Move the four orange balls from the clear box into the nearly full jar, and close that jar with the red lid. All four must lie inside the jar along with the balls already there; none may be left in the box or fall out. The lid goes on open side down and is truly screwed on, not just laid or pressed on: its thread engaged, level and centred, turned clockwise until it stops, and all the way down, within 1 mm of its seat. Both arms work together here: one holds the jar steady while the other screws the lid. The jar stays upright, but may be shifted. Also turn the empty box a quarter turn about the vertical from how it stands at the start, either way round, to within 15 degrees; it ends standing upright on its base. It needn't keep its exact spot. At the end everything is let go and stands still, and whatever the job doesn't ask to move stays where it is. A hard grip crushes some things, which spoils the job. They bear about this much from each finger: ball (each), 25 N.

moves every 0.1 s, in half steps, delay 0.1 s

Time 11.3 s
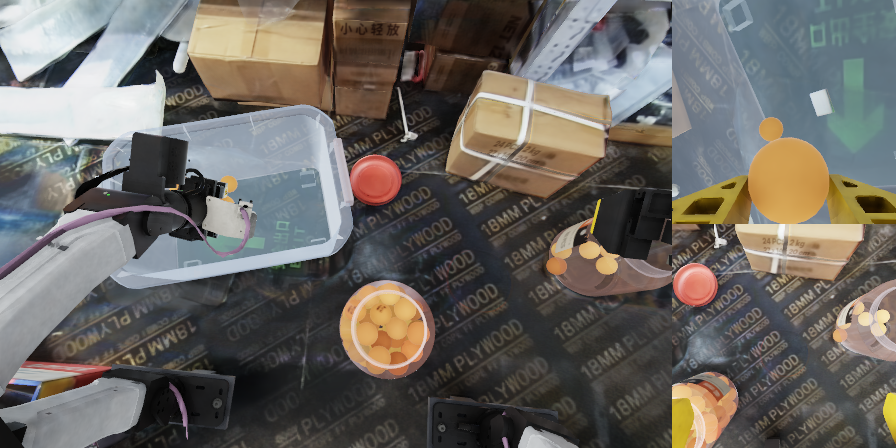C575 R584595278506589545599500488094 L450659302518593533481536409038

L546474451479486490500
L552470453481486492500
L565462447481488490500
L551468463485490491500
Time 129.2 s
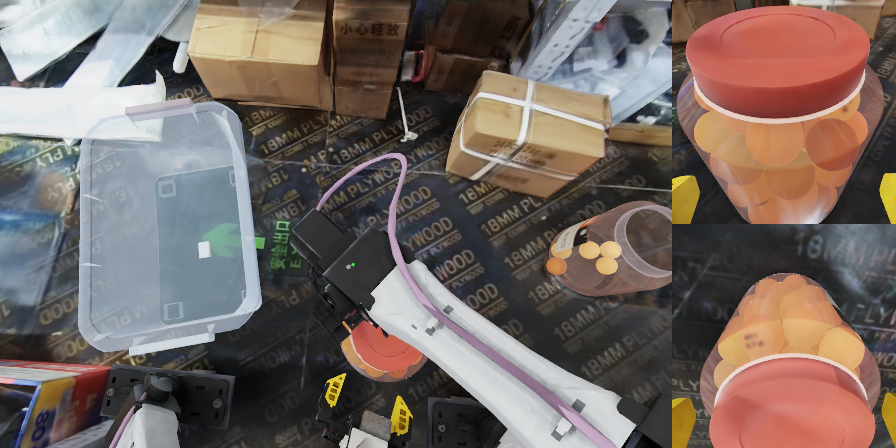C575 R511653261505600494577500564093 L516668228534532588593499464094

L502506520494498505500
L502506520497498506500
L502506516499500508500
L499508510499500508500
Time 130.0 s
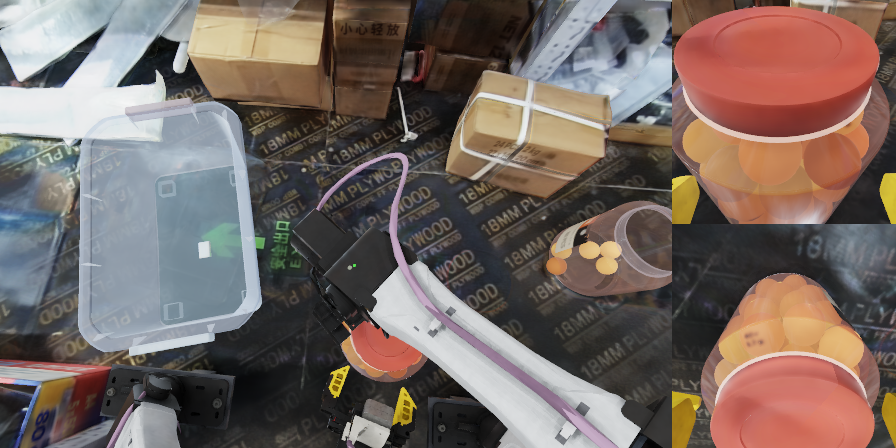C575 R511653261505600495577500564093 L517668230535534588593496465094

L492506505499498508500
L494504505499498506500
L496502502
hold
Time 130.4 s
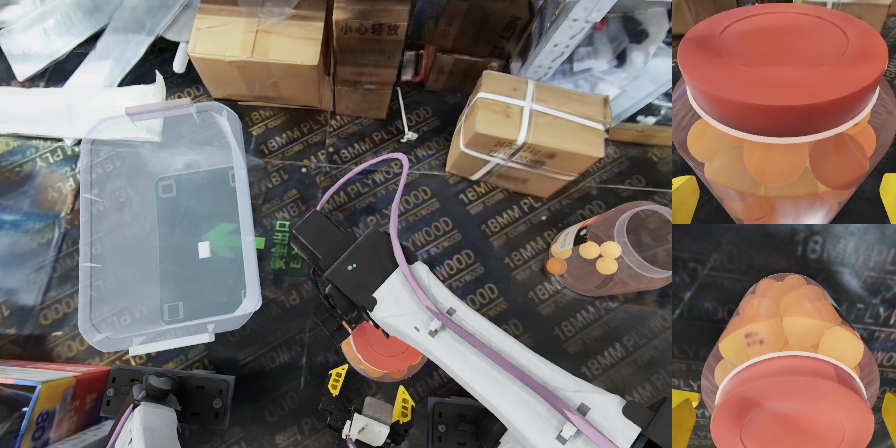C575 R511653261505600495577500564093 L516669231533535588594498465094

hold
hold
hold
L504500498
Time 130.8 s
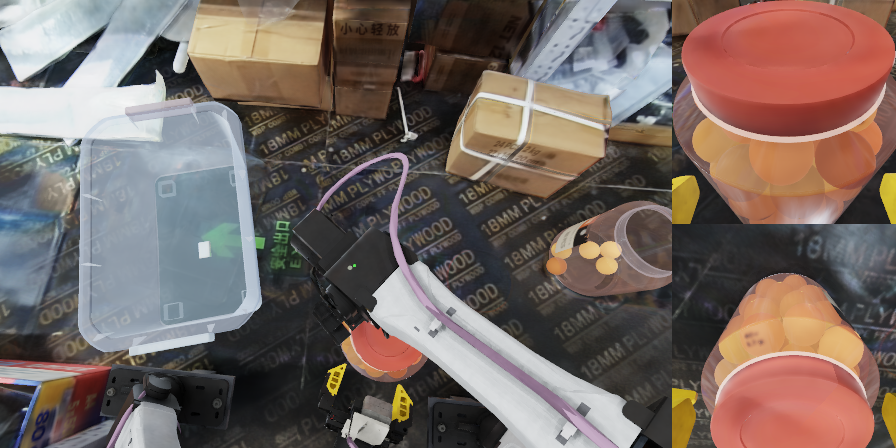C575 R511653261505600495577500564093 L516669231532535588594499466094

L504500498
hold
hold
hold
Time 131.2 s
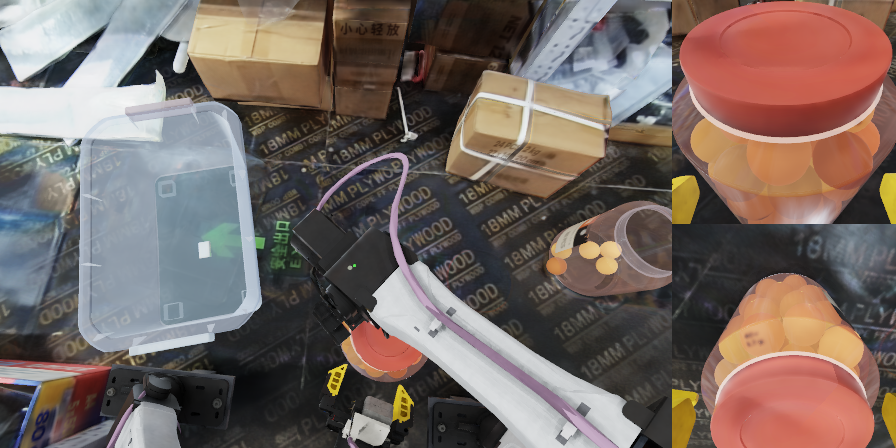C575 R511653261505600495577500564093 L516669231532535588594499466094

hold
R500520500 L503498506
R500538502 L503496512
R502550502 L504494516
R500554504 L504492520
R502544502 L502494516
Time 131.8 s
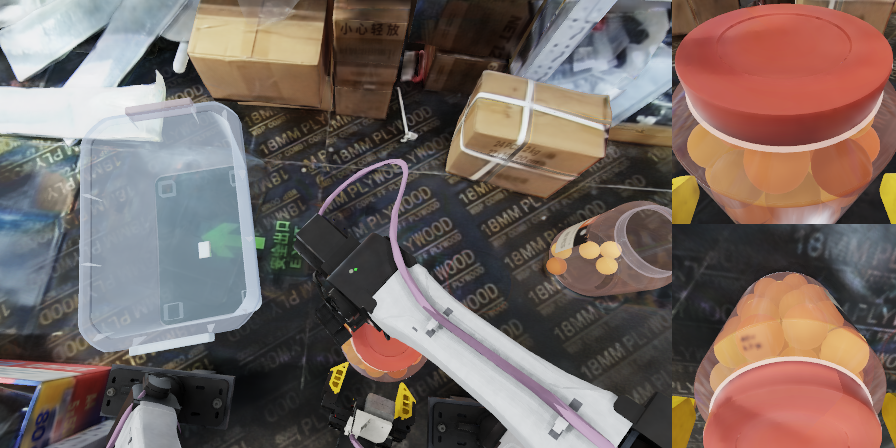C575 R512656260505600495577500564093 L517668232532536588594499466094

R506536497 L499498510
R511526491 L498500504
R513520489 L498500502
R513512487 L498500504
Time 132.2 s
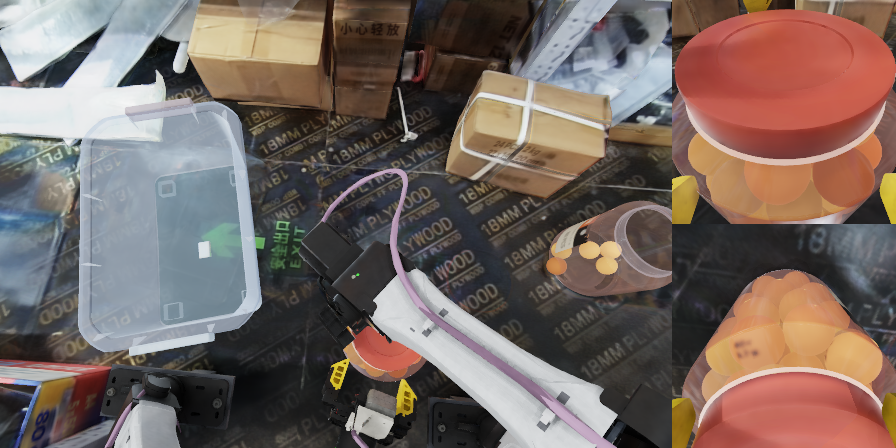C575 R513660259505600495577499564093 L517668233532536588594499466094

R513506485 L498500504
R511504485 L498500502
R507506487
R507506489496508498500
